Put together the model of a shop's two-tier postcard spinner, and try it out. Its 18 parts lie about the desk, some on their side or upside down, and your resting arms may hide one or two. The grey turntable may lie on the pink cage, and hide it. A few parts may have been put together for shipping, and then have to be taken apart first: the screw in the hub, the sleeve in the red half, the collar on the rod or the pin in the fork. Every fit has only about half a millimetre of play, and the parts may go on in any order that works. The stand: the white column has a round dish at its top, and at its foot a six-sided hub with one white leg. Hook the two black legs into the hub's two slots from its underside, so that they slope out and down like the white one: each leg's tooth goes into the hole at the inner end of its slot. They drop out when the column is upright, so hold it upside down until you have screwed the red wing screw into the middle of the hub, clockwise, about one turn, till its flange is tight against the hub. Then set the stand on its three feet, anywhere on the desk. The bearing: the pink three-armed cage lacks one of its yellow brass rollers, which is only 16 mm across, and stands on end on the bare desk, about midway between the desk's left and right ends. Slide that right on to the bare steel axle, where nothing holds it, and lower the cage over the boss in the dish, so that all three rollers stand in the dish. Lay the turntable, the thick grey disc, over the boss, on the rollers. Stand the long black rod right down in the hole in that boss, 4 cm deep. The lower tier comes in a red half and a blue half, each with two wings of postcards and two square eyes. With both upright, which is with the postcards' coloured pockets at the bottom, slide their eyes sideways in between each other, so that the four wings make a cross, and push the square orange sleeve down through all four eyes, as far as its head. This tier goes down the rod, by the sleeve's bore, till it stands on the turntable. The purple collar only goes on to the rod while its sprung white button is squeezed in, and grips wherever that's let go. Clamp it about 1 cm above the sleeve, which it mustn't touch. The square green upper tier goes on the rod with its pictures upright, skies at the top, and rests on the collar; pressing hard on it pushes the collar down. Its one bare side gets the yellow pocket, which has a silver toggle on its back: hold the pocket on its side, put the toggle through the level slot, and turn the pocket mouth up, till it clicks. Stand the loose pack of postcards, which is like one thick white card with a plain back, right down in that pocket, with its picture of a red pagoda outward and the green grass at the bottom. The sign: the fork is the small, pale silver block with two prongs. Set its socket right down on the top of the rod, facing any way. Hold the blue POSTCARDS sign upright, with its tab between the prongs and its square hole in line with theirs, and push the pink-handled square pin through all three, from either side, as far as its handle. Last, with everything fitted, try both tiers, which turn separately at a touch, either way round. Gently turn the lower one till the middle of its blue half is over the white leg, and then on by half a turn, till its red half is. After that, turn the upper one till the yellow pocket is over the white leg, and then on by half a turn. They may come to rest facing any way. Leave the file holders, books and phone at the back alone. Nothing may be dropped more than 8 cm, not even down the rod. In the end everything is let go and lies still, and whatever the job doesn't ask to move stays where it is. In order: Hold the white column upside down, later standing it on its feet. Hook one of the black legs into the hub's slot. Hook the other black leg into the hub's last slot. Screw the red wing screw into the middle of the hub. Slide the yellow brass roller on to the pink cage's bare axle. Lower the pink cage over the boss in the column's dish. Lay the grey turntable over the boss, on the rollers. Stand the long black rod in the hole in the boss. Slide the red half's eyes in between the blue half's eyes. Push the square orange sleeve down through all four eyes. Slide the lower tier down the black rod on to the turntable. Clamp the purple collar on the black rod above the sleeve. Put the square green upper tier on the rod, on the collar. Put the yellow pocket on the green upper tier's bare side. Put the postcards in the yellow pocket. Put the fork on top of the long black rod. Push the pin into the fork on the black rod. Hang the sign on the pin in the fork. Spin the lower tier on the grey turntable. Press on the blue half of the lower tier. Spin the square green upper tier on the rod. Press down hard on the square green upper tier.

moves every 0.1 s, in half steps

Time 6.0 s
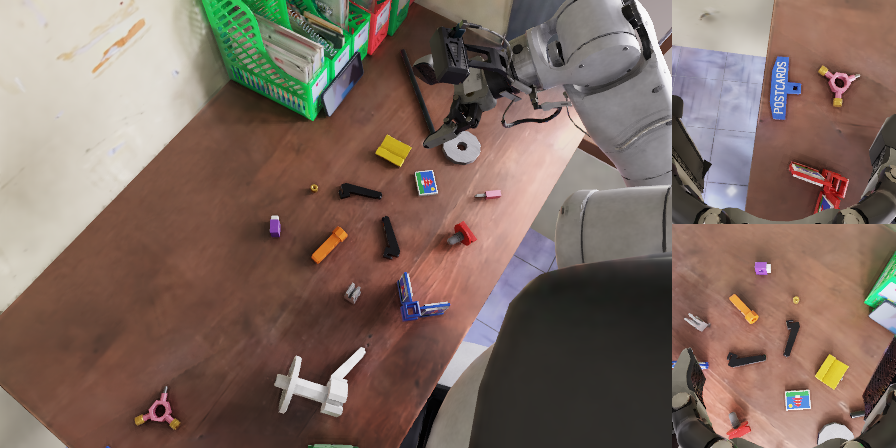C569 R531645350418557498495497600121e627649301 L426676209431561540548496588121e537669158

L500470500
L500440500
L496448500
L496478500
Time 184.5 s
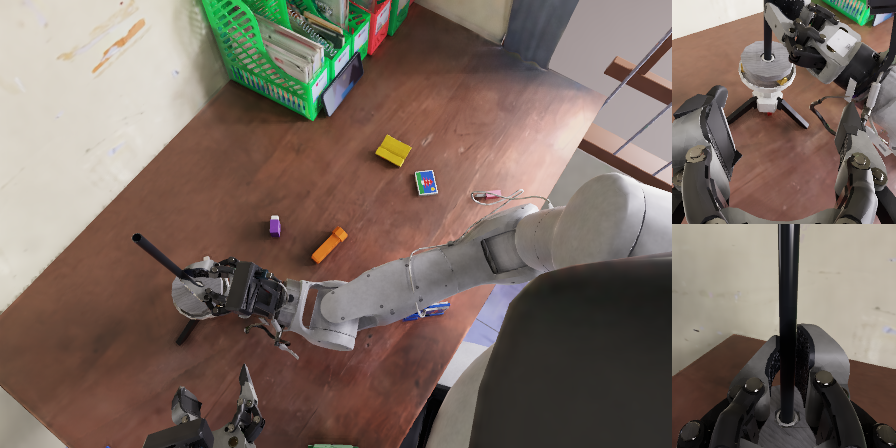C569 R441666292406474521522500598011e575671305 L460665256474525593595489530073e473606130

R500510500
R500510500
R500510500
R500510500
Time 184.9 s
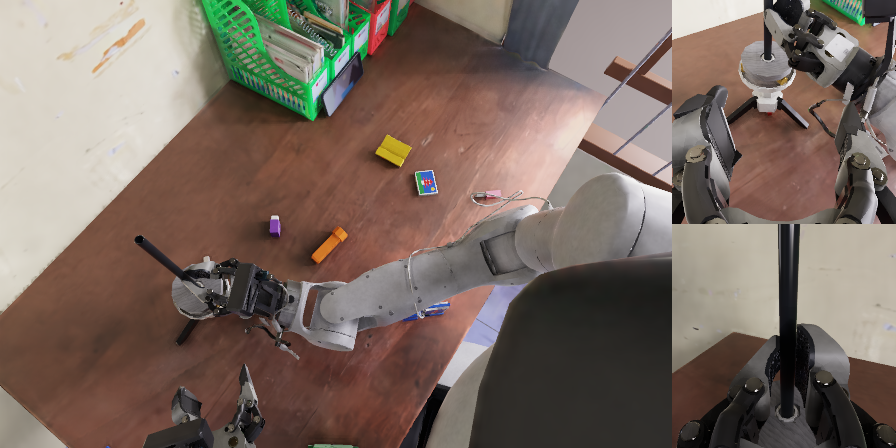C569 R441668292406474521522500598011e575671304 L460665256474525593595489530073e473606130

R500510500
R500510500
R500512500502500499490
R498514501
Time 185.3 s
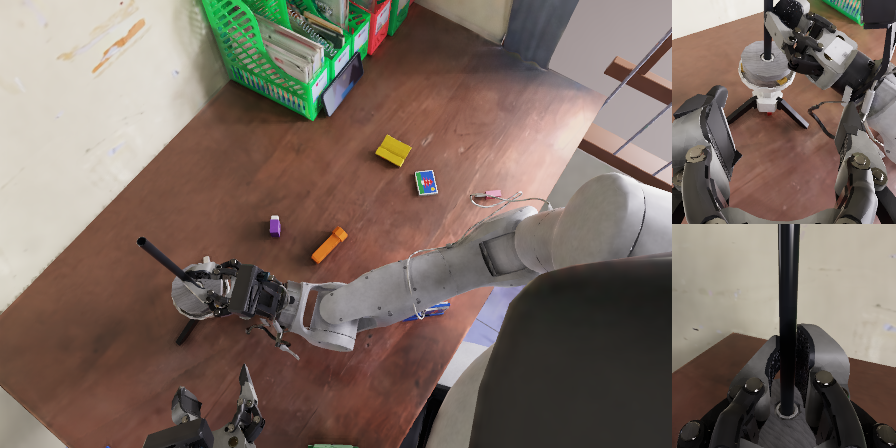C569 R441669292406474521522499598011e575671304 L460665256474525593595489530073e473606130

R498516501
R498512501
R500508500
R500508500
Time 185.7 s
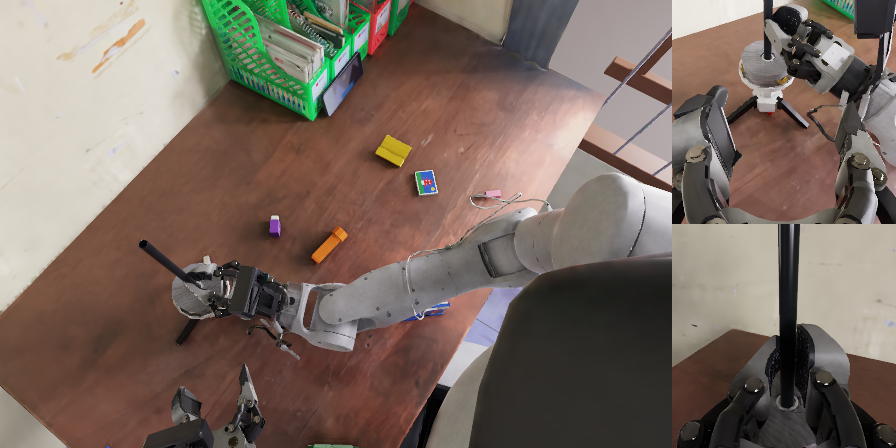C569 R441671292406474521522499598011e575671304 L460665256474525593595489530073e473606130

R500510500
R500510500
R500510500
R500510500
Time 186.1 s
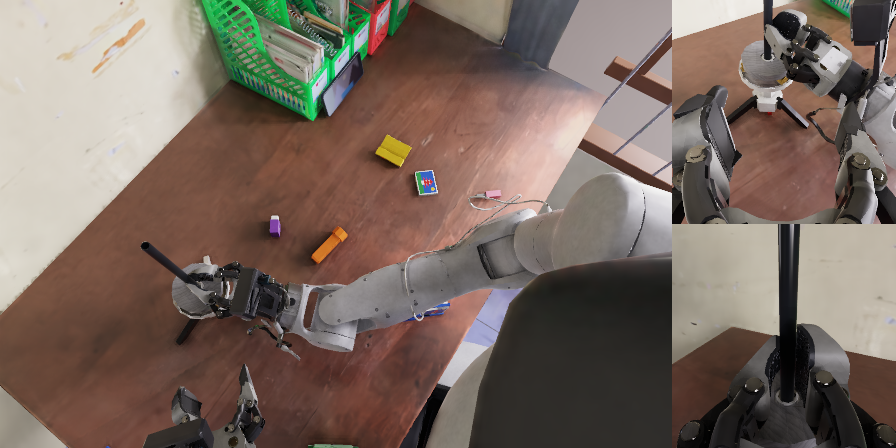C569 R441673292406474521522499598011e575671303 L460665256474525593595489530073e473606130

R498510501
R497508499
R498506501
R498506501
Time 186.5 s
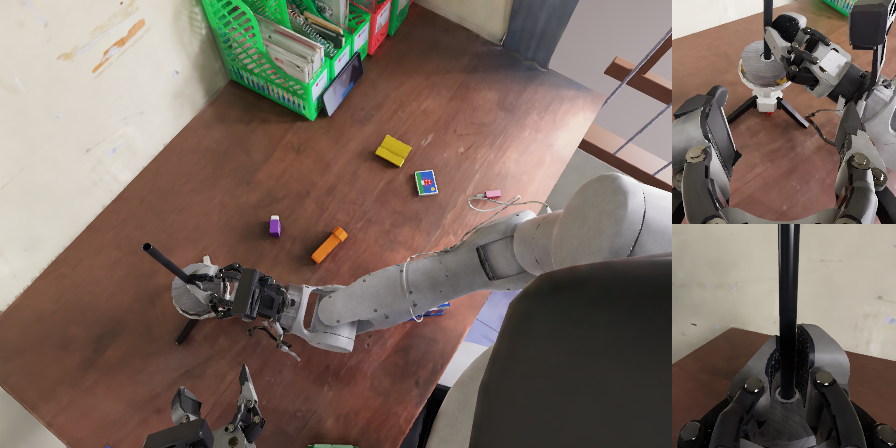C569 R441673292406473521522499598011e574672302 L460665256474525593595489530073e473606130

R498506501
R498506501
R498506501
R498506501
R498506501
R498506501
R500504500500500500525
R500502500500500500525
R509504499500500500520
R517502497501500502505
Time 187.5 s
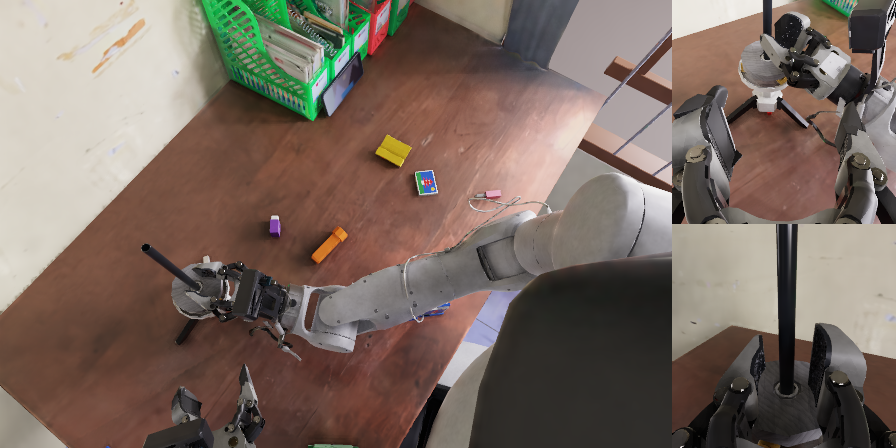C569 R442674292406474521522499598034e575672302 L460665256474525593595489530073e473606130

R522502494
R520502495
R517502494
R517502494
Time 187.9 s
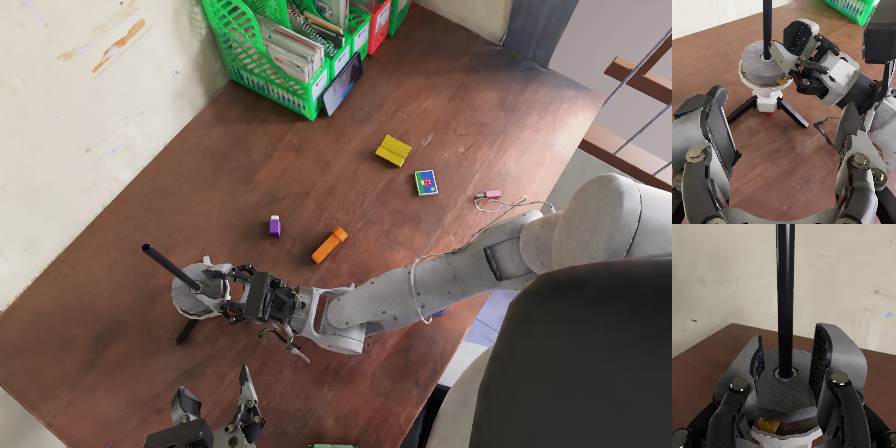C569 R446676291406474521522499597035e578672302 L460665256474525593595489530073e473606130

R514500496
R511500495
R511498495
R511498495
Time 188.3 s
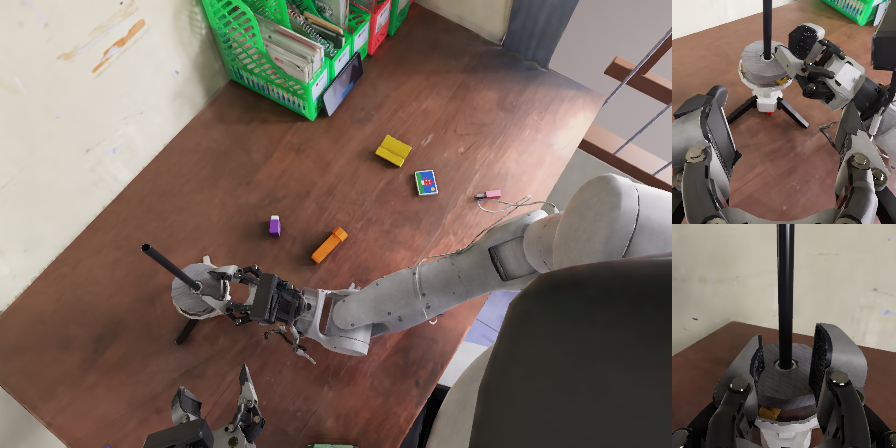C569 R448676291406474521522499597035e580671302 L460665256474525593595489530073e473606130

R511498495
R511500495
R511500495
R510498496
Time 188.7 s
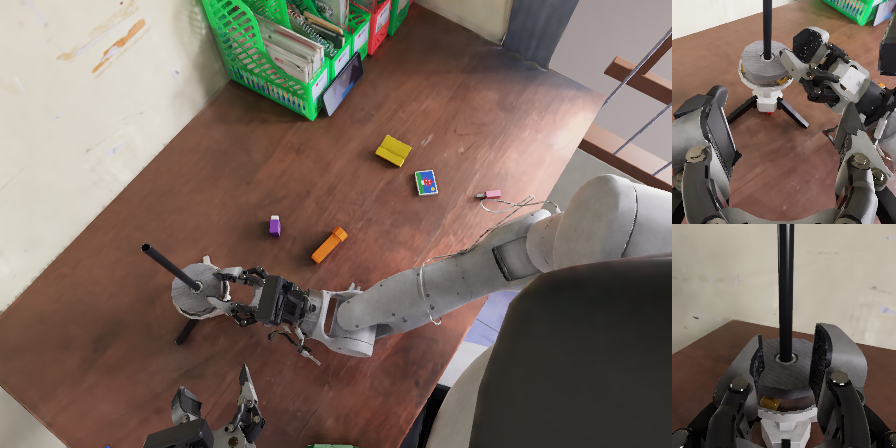C569 R450677290406474521522499597035e581671302 L460665256474525593595489530073e473606130

R510498496
R510498496
R510500496
R510498496
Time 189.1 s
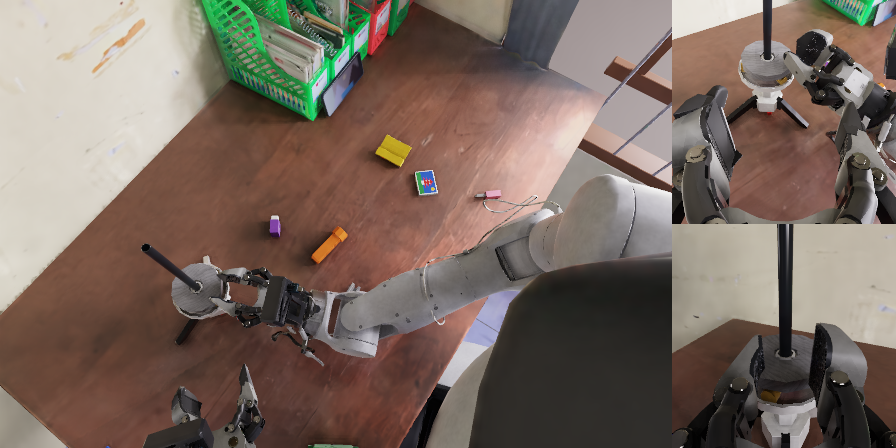C569 R451677290406474521522499597035e582671303 L460665256474525593595489530073e473606130

R510498496
R511498495
R509498495
R505498497
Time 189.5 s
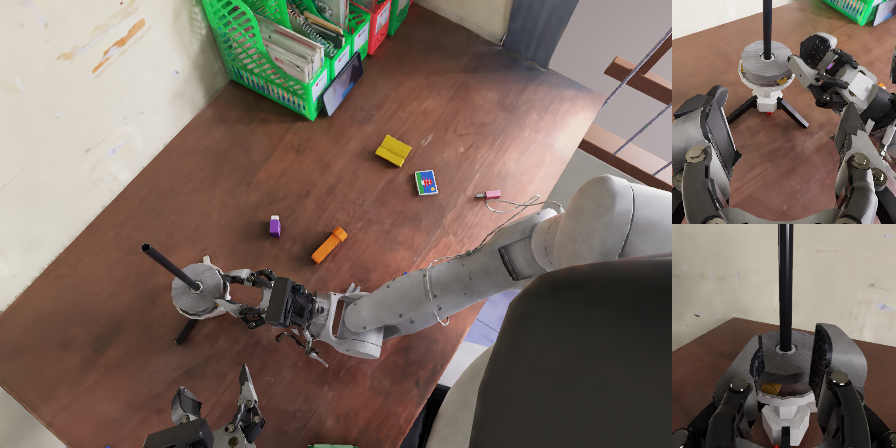C569 R453678290406474521522499597035e584671303 L460665256474525593595489530073e473606130

R502496499
R502496499
R501496497
R501496497
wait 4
R508498502e509498506
R530492510500500496500e529490517
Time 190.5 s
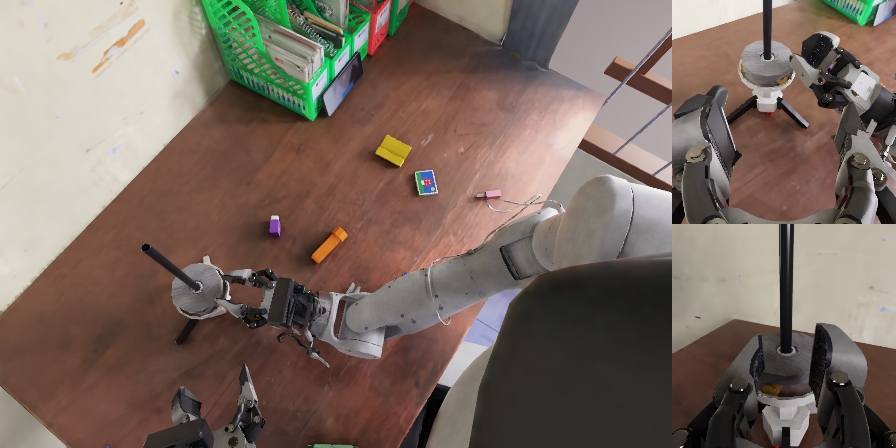C569 R454676290406474521522499598035e586670304 L460665256474525593595489530073e473606130

R554486516499500491500e557480531
R577476518501500490500e576466543
R587466512500498488500e584454552
R593456502499494487500e584442556
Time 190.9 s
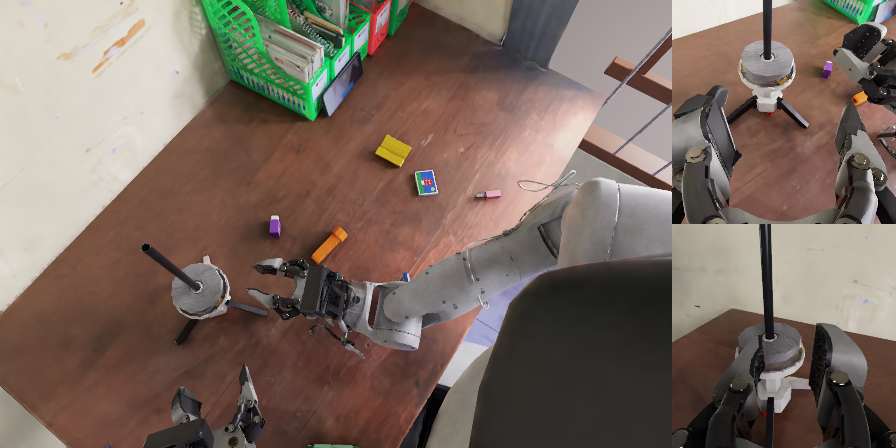C569 R469671292404481521522498598035e599663312 L460665256474525593595489530073e473606130

R586448492497492488500e576436554
R574450483497490488500e561436549
R557458482496492490500e543446539
R537472487499494494500e525464525
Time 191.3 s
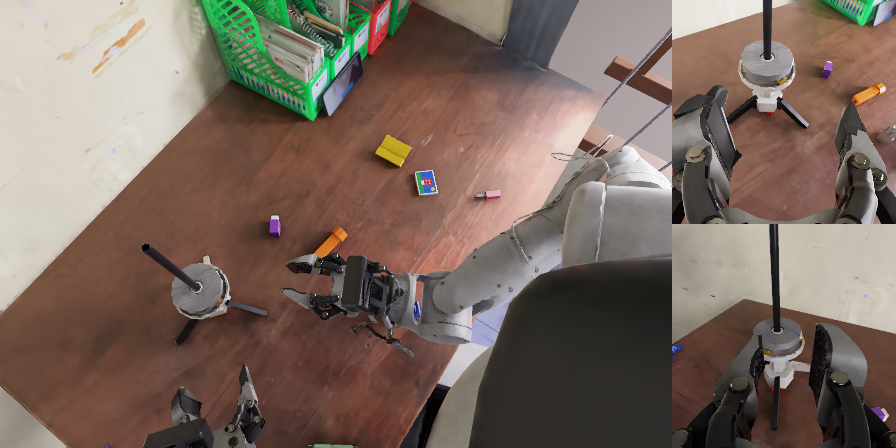C569 R482661289402488516516499599035e610653320 L460665256474525593595489530073e473606130

R515490493e509484511
hold
hold
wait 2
R504508502e503498501
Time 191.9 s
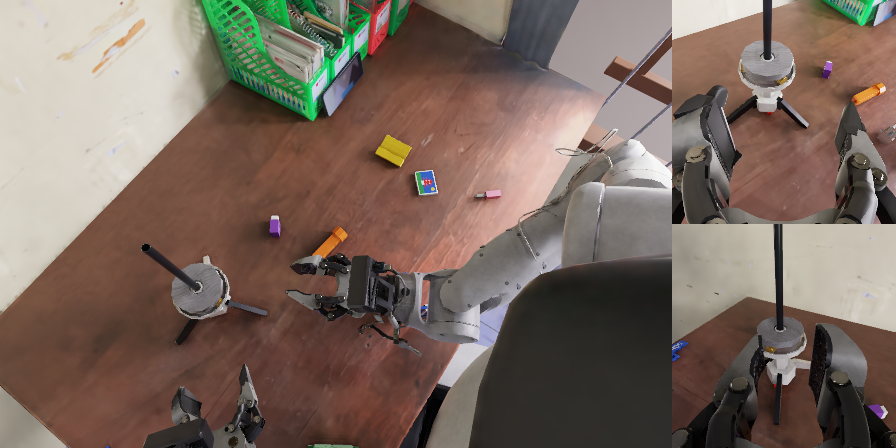C569 R483661289402488515515499599035e611651321 L460665256474525593595489530073e473606130

R520524502500500496500e513488502
R543550502501500490500e525476506
R567572501501498486500e534462510
R590588501500498481500e542448514
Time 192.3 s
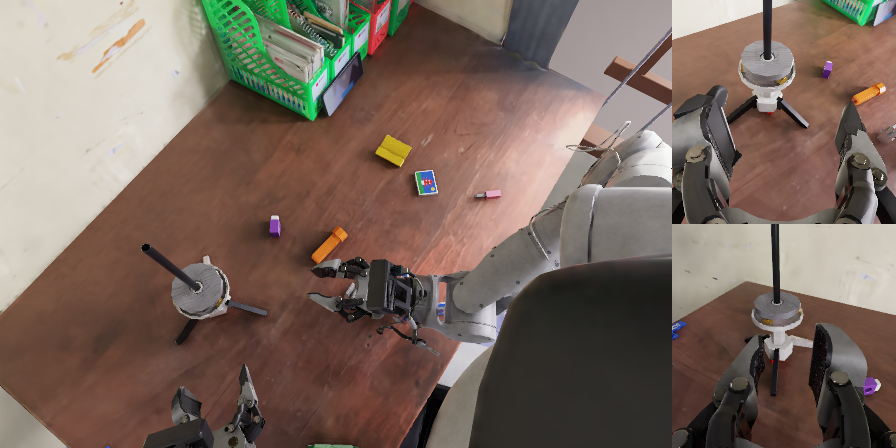C569 R493670289401494515515498599035e616645323 L460665256474525593595489530073e473606130

R612594499501496478500e544438518
R633594498500496477500e539428521
R649586498501494476500e532422525
R659574496503492475500e524418528
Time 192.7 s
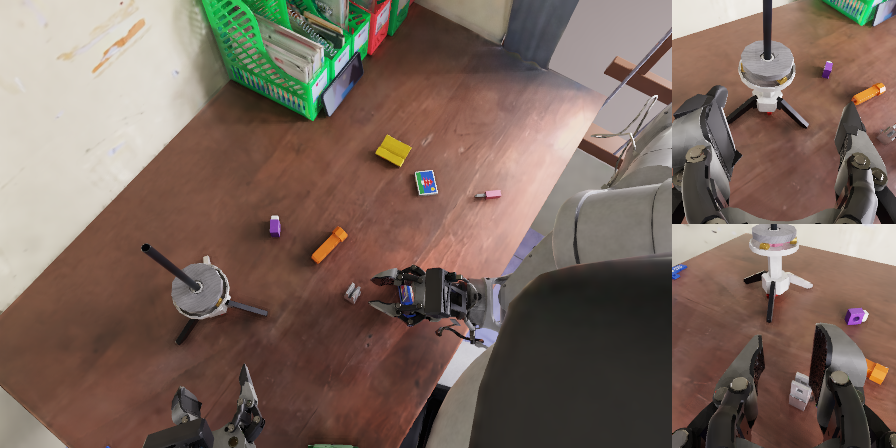C569 R519686289401507512512496599035e623631327 L460665256474525593595489530073e473606130

R667558496500490474500e514418531
R667542496500490477500e504422533
R659524496501488478500e492430533
R648508496501488478500e485438533
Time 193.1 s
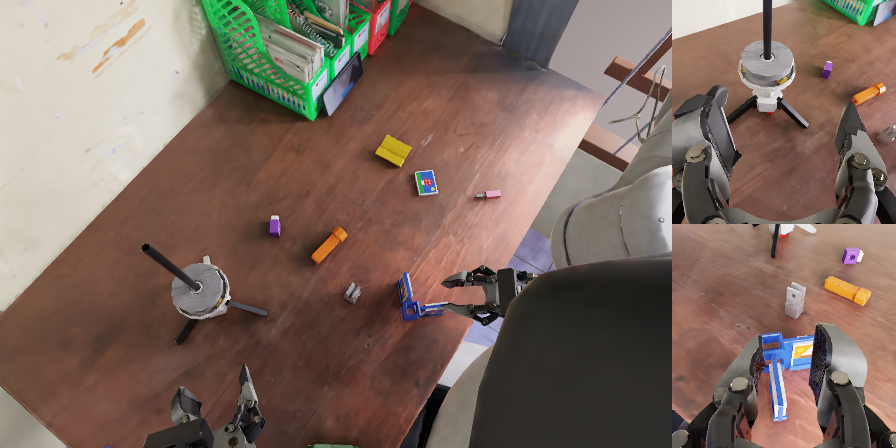C569 R550692289402521506505495600035e624617333 L460665256474525593595489530073e473606130

R632496497498488482500e481448530
R612488495498488485500e478460525
R591486498499490487500e479470523
R566486500499492491500e483480518
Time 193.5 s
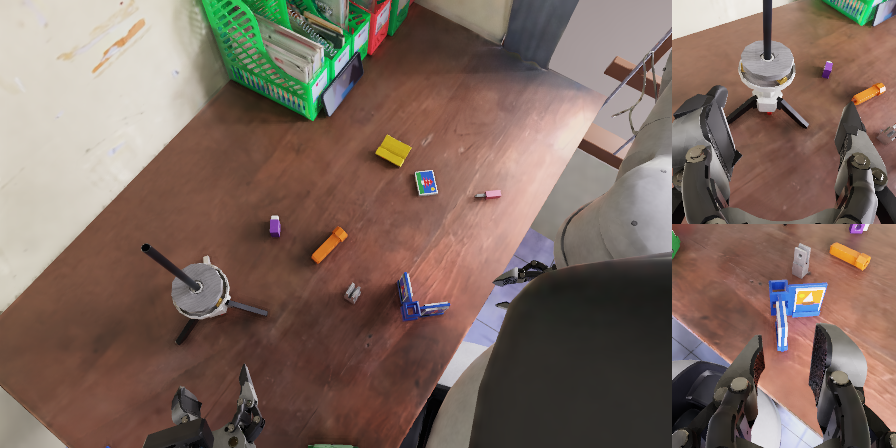C569 R570689288404529499498496600035e620610338 L460665256474525593595489530073e473606130

R539492499499494494500e489488509
R516498499e495494503
R506500501
hold
